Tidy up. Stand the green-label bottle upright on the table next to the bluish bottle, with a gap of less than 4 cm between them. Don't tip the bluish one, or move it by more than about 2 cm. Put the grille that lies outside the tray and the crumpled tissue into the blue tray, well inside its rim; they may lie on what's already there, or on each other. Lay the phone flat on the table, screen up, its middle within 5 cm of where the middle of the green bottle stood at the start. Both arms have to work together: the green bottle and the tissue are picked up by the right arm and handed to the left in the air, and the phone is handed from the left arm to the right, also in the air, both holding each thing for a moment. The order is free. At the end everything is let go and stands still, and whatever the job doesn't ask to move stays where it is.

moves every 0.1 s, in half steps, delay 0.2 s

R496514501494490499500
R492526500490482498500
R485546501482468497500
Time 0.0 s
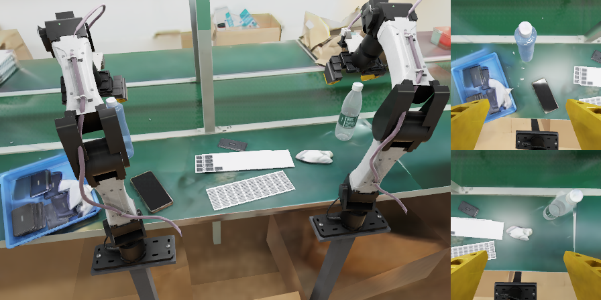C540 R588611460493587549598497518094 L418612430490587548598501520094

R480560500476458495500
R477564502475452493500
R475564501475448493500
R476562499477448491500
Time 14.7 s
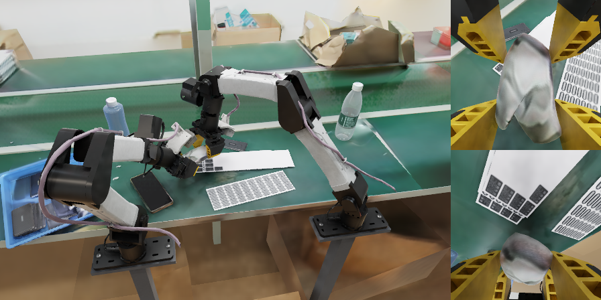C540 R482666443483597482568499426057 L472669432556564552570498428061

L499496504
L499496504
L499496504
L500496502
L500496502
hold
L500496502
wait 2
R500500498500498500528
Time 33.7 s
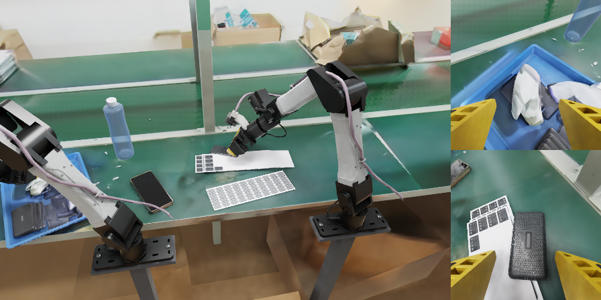C540 R506682468429570507526517595073 L352664421523563574596499471077

R496502501506504501500
R496508501506504501500
R496516499
R496520499
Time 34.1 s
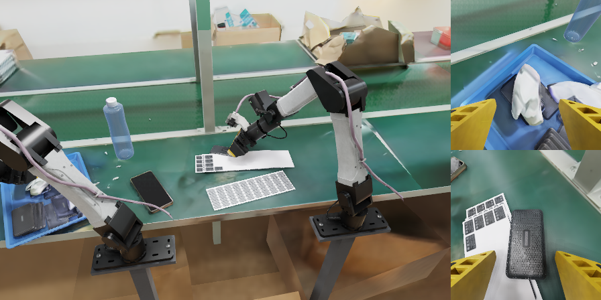C540 R506683468429570509528516595073 L352664421523563574596499471077

R496526497
R496530497 L518500501500504500500
R496528497 L536500501500508500500
R496520497 L557500501502512500500
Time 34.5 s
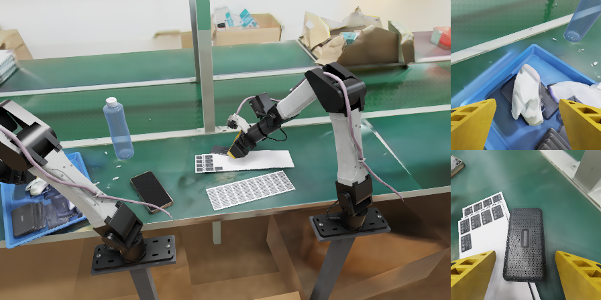C540 R506684469428569510528515595073 L352664421523563574596499471077

R496514497 L571494502502514500500
R496512497 L578478505503518505500
R496512497 L583470512504520509500
R496512497499502496492 L593472514505524507500
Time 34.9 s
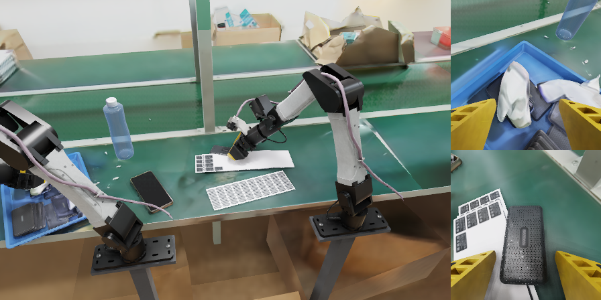C540 R506686469428569510528515595073 L357667420528562573595494469077

R496514497499502496492 L600478511505524505500
R497514495499502496484 L600482509505524505500
R497512495498500498485 L602482508505524505500
R497510493498500498492 L602482508507524505507
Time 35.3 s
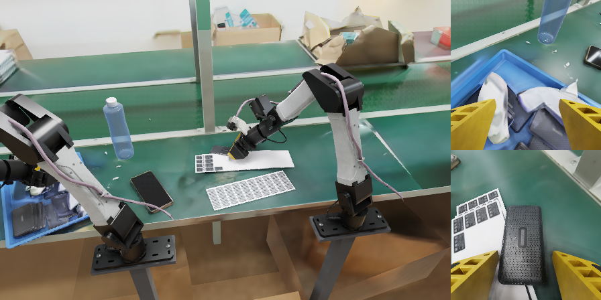C540 R506687469429569511528514595066 L369665421534562571592495460077

R499510494 L602482508507524505507
R500510492496500497492 L602484508506524503500
R499508494496500497492 L600484507506524503500
R499508494496500497492 L601484505506522503500
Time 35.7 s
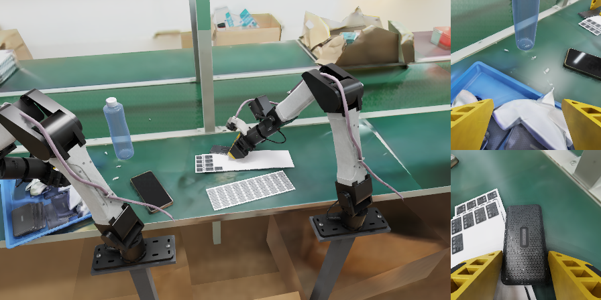C540 R506687469429569512529513595055 L385665421543561567586496449083

R499508494 L603486504506522501500
R499490494 L603486504506522501500
R499474494 L601488505508522502500
R499448496 L599488505508522502500
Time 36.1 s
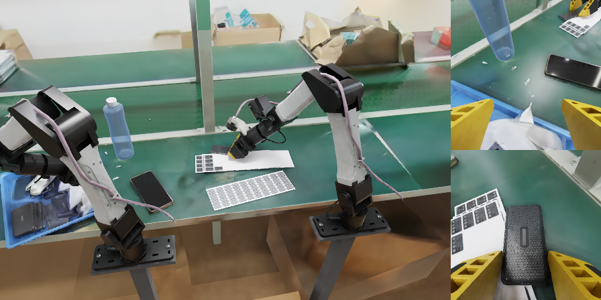C540 R506687469429569512529513595055 L400663422550560562579496439083

R498422498 L599490505508520502500
R495396505505500505490 L597492503508520502500
R488370520513500509490 L598492501506520499500
R480348529520498514490 L598492501505518497500
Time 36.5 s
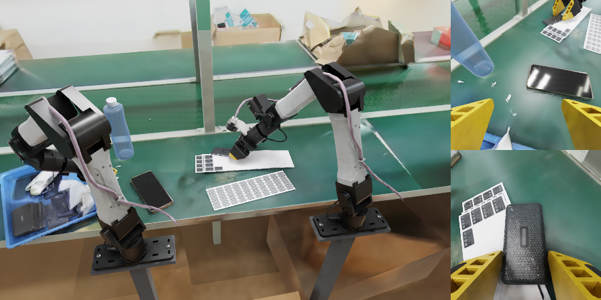C540 R508686465433574506530519594055 L414663423557559556571498430083

R477362536523498517490 L569494501503510496500
R478362530523496517490 L569494499501510494500
R469380504520482514490 L580496499501512494500
R454380485524468515490 L596494498501516494500
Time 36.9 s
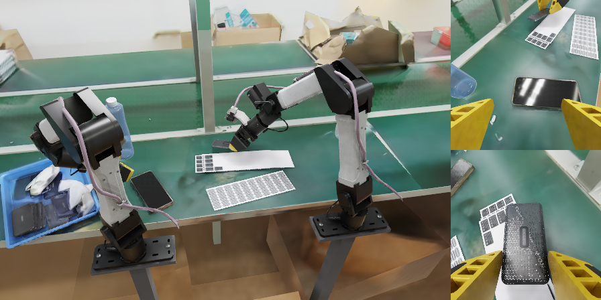C540 R507675465434575505530520593055 L426662423563559551563499423083

R439390470529454520490 L598492497501516494500
R433402458528446522490 L598494497499514494500
R434416452528444524490 L596496496498512491500
R432426452526442525490 L595496496494510491500
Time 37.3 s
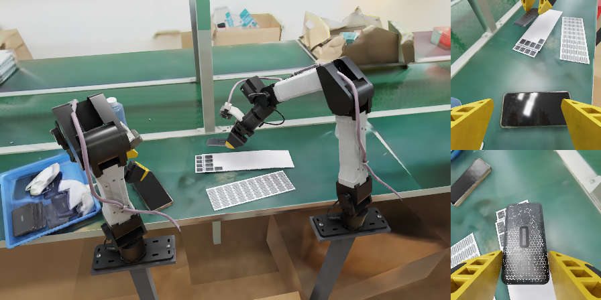C540 R502669460435576497517519597055 L439661424568558545554502416083

R434438450522440523490 L587498501492504488500
R438446453518444522490 L577498503492500490500
R451450470518456522490 L556500497488496489500
R458448477516462523490 L542502492487494491500
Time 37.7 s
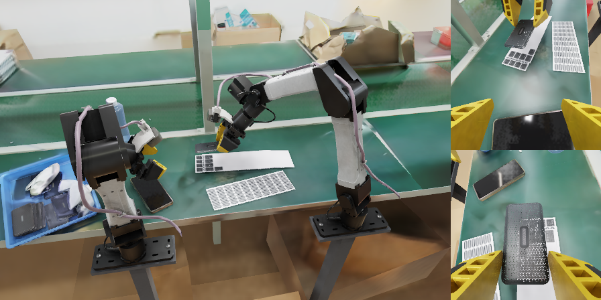C540 R495665451435574485493513599055 L451661426571558541547505412083

R463448482514466521490 L532506494489496494500
R461448480512468521490 L528506493493496496500
R465450483512472521490 L524508492494496499500
R467450490510476520490 L520510490494498499500
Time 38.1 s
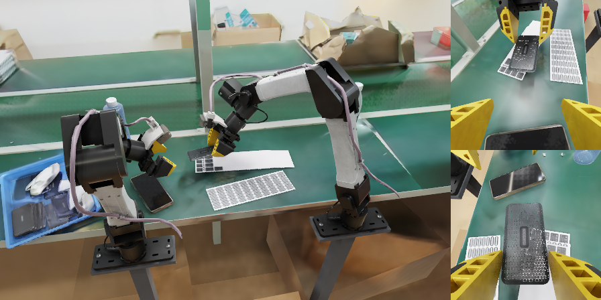C540 R490666445437574475473510596055 L458660428573556539547501412083

R473450495508480520490 L514508489
R473450495508482520490 L510508490
R473450493506482520490 L508508489
R473450493506482520490 L508508489
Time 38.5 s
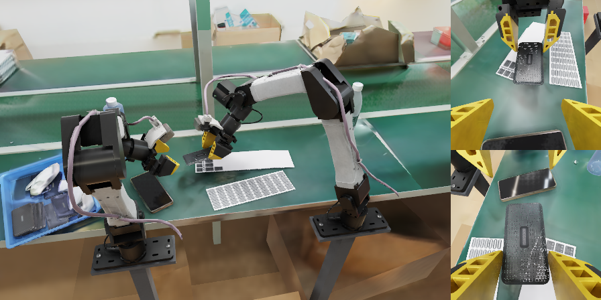C540 R486665441439573469462507592055 L460660429573556539548499412083

R474452495506484520490 L508508489
R480452500507488518490 L508508489
R483452505507492518490 L506506491
R484452507505494517490 L503504494
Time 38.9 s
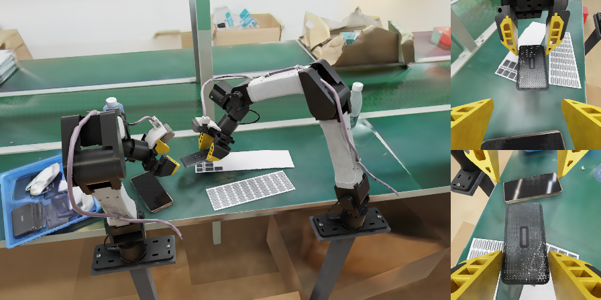C540 R485665439440572466456506590055 L461661428573556539548498412083

R484452507505494517490 L501502496
R484452507505494517490
R488458508503496515490
R495468505502498509490
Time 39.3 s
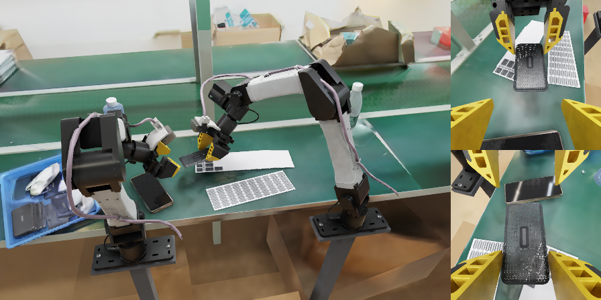C540 R484665438440572465455505589055 L461661428573557539548498412083

R499478506503500507490
R501482506
R501486504
R500486502
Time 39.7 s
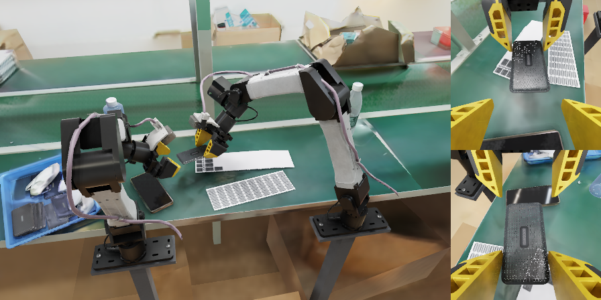C540 R482661438437569464453503588055 L461661428573557539548498412083

R500488502
R502492502
hold
hold
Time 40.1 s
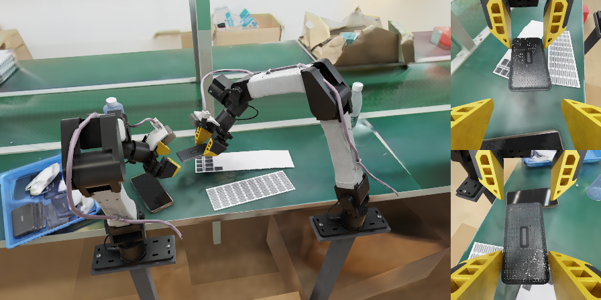C540 R482659438436569465452501588055 L461661428573557539548498412083

R502504502
R502504502
R502504502
R502504500
R502504500
R502504500
R502504500
R502504500
R502504500 L511494504496498507500
R502504500 L520490510493496513500
R502504500 L527490518493496513500
R502504500 L519490526494492511500
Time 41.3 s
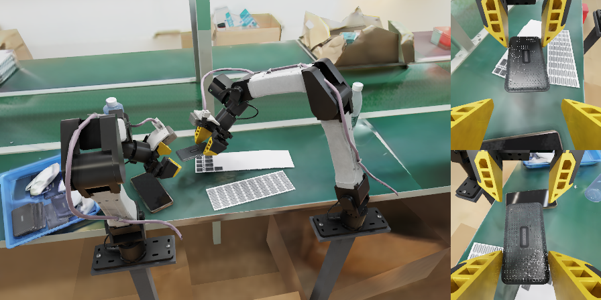C540 R482659439436568465452500588055 L463661427572558537547499412083

R502504500 L514486531496490509500
R502504500 L510482533498490508500
R500504498 L504482531501490506500
R500504498 L504484529502492502500
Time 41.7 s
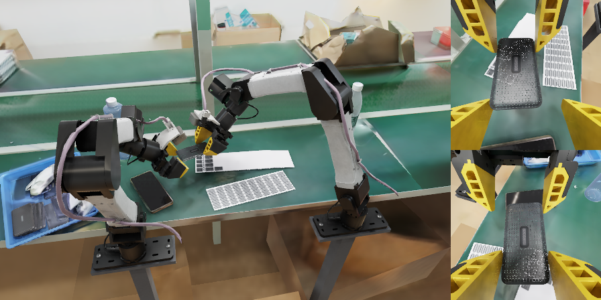C540 R482659439436568465453500588055 L467662427570563534546497411083

R500504498 L506484530504494503500
R500504498 L510484531504496501500
R500504498 L510486531
R500504498 L507486528502494500492
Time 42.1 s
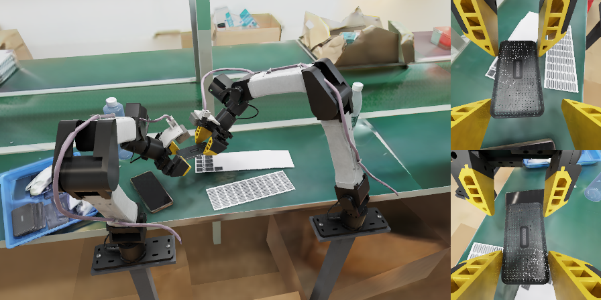C540 R482659439436568465453501588055 L469662428568565535547498412083

L503486525502494500492
L501486525502496500484
L499486524502496500484
L502486523502498500484
